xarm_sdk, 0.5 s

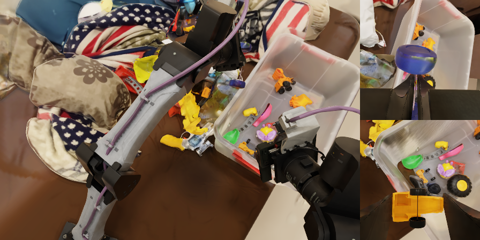R 347 -151 255, 70 43 -57, 58 -81 10, 67. L 559 -36 280, 75 -43 -49, -8 -81 59, 3. Camera 145 2 770, 38 12 -92, 29 -96 -1
right.set_servo_cartesian([346.6, -150.5, 255.4, 170.0, -54.3, 44.1])
right.set_gripper_position(657)
left.set_servo_cartesian([558.6, -35.5, 280.3, 130.0, -39.9, 31.8])
left.set_gripper_position(28)

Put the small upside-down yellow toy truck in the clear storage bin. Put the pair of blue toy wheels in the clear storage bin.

right.set_servo_cartesian([389.0, -206.2, 263.8, 174.6, -55.9, 34.1])
right.set_gripper_position(267)
left.set_servo_cartesian([548.2, -122.3, 238.2, 136.1, -49.2, 16.6])
left.set_gripper_position(0)
